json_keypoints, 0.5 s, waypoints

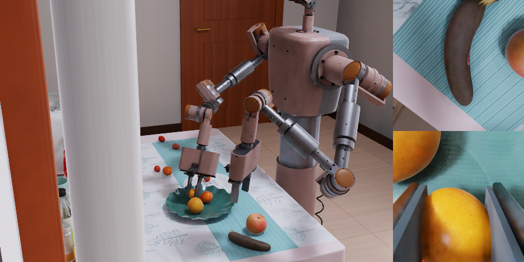R 509 144 52, 33 35 -88, 71 -70 -1, 24. L 443 422 178, 7 -7 -99, -72 -70 0, 78. Camera 989 1665 878, -29 -89 -35, -95 31 0
{"right": {"points": [469.5, 102.1, 157.6, 493.1, 159.5, 52.5, 524.5, 128.3, 51.9]}, "left": {"points": [433.7, 430.7, 297.7, 407.4, 388.0, 178.3, 477.6, 456.1, 178.5]}}

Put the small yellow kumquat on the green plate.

{"right": {"points": [470.5, 103.4, 131.0, 487.2, 166.9, 25.5, 533.1, 121.3, 25.1]}, "left": {"points": [433.9, 430.7, 297.7, 407.6, 387.9, 178.2, 477.8, 456.0, 178.4]}}
